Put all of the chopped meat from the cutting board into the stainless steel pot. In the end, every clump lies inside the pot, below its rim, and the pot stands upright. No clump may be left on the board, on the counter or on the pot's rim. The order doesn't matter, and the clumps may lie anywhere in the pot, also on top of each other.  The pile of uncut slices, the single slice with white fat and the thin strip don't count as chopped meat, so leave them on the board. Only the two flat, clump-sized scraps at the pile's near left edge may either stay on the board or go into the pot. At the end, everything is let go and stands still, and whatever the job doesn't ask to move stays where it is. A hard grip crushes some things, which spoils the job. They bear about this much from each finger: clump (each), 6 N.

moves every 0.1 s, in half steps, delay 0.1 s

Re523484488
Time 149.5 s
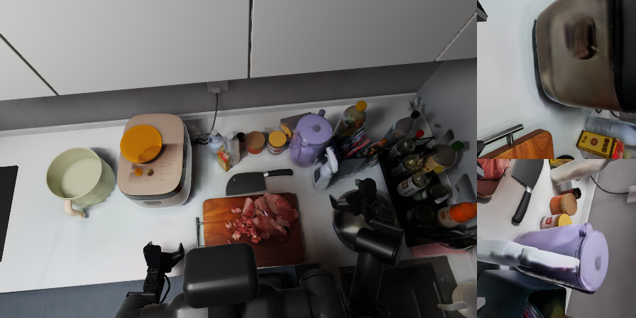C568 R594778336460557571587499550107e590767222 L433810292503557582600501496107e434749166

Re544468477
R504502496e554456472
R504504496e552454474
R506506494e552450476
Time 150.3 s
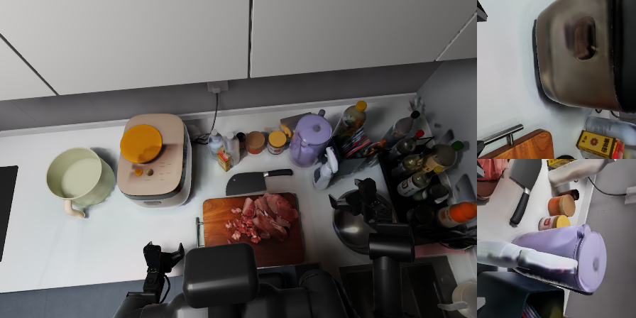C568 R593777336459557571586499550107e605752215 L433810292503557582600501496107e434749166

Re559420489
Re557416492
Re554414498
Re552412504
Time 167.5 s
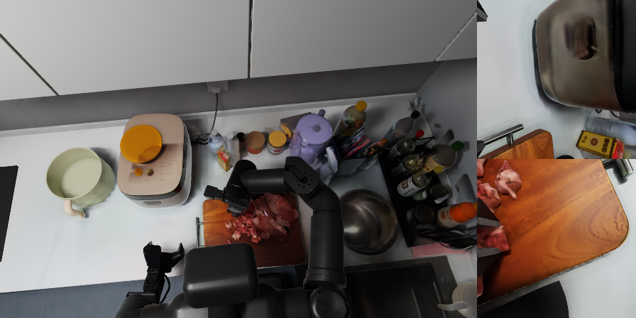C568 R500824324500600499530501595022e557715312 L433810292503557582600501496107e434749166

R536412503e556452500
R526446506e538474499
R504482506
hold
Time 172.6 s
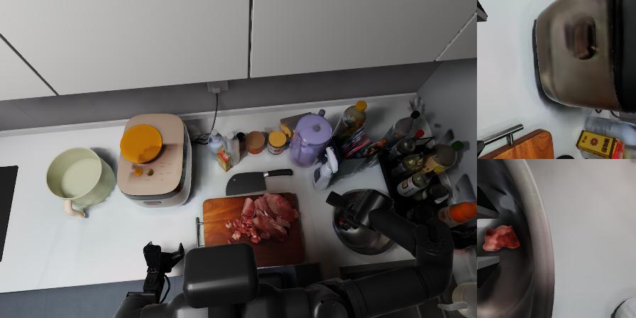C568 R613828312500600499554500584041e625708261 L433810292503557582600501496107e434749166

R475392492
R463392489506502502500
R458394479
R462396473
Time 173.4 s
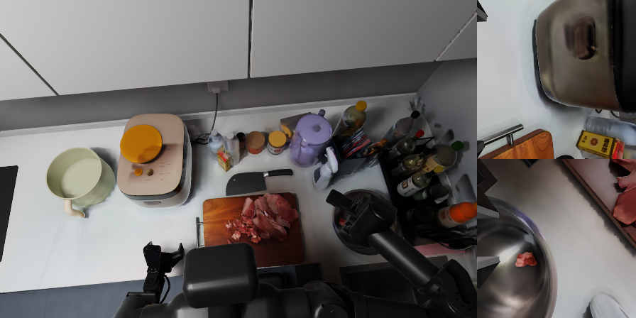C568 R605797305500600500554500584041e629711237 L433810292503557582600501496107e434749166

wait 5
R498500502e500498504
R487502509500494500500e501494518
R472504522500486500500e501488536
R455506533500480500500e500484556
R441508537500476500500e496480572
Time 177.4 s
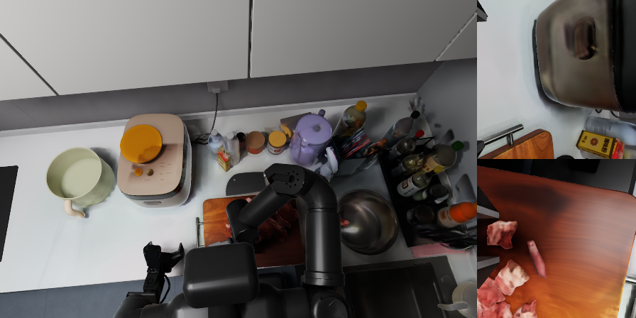C568 R507823288500600500468500595041e550704313 L433810292503557582600501496107e434749166

R498526494
R500520498e514540497
R500518498e518542495
R498510496500502500483
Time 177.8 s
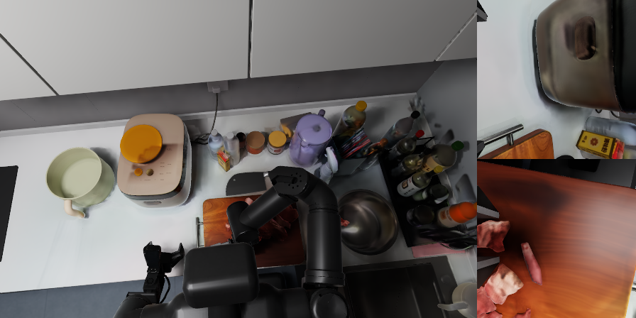C568 R507828287500600500468500595041e553711313 L433810292503557582600501496107e434749166

R498502498500502500483
R498498500500500500488
hold
hold
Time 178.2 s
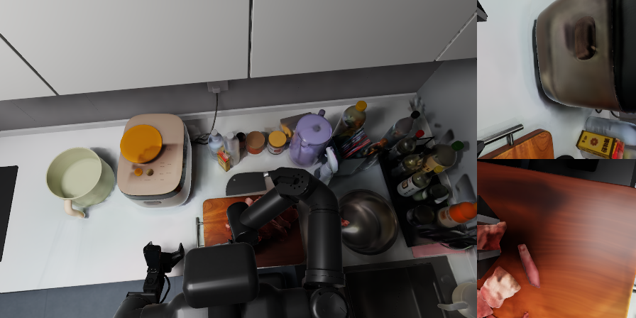C568 R507829287500600500469500595026e554713313 L433810292503557582600501496107e434749166

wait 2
R500492500
R500484500
R502460500
R504440502e534478503
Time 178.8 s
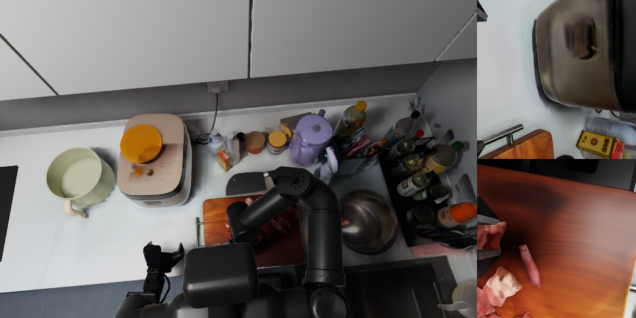C568 R507826286500600500468501595026e555712313 L433810292503557582600501496107e434749166

R517422509e554464500
R531414509
R523446510
R505482508
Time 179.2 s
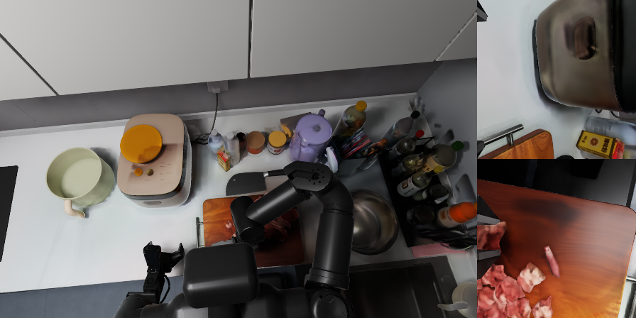C568 R511812287500600500468500595026e563705313 L433810292503557582600501496107e434749166

hold
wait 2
R528488504
R554478508
R569478512
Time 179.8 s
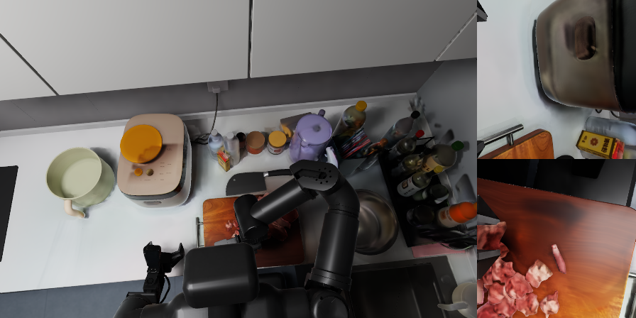C568 R515809288500600500468500595026e568701312 L433810292503557582600501496107e434749166

R569482512
R571486512
R571488510
R571490510
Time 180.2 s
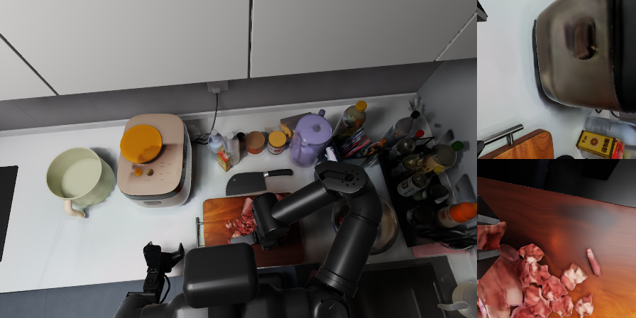C568 R528806291500600500468500595026e582696307 L433810292503557582600501496107e434749166

R571494510
R572496508
R574498508
R574498508
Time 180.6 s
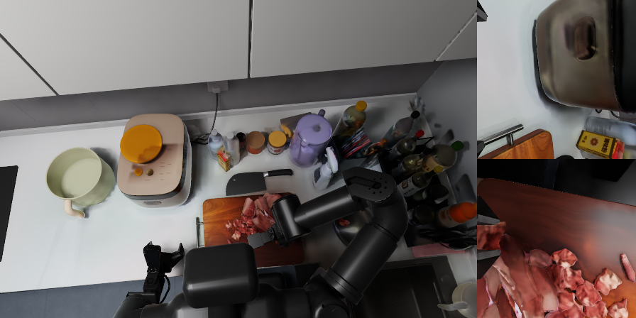C568 R542805293500600500467500595026e597691299 L433810292503557582600501496107e434749166

R574498508
R572498508
R571498510
R573498510500508500500
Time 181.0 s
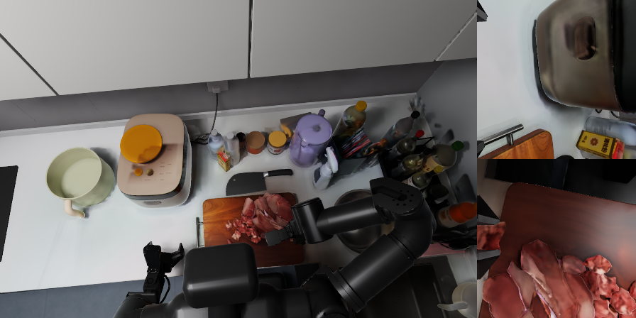C568 R556805295500600500467500594026e608685288 L433810292503557582600501496107e434749166

R575498512500512500500
R573498514500512498500e522468454
R573498514500512498500e513466461
R573498514500512498500
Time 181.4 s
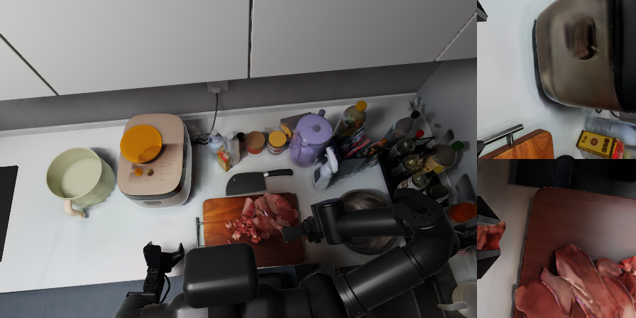C568 R570805297499600499473500596026e614680278 L433810292503557582600501496107e434749166

R575498514502514498500
R575498514502514498500
R575496514500514498500
R575496514500514498500
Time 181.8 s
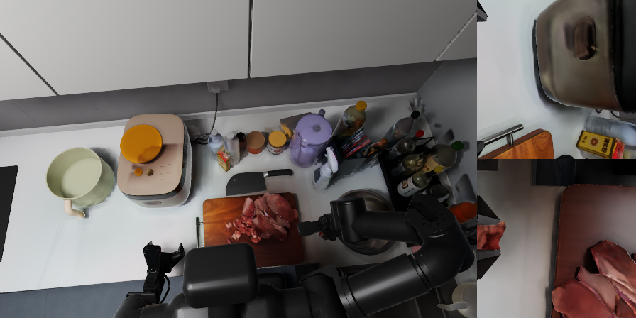C568 R584804299500600500482500598026e616675271 L433810292503557582600501496107e434749166

R575498514502514498500
R575500512500514500500
R575502512500512500500e496490496
R573514512500512498500e500504502
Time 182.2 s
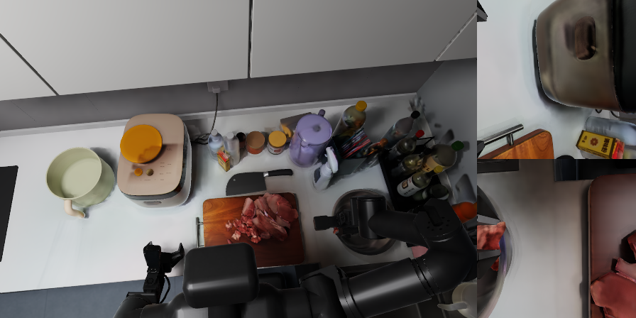C568 R598804302499600500491500600026e617673268 L433810292503557582600501496107e434749166

R570526508500512498500
R556544502498512500500
R546556502498512500500
R528564500500510500500
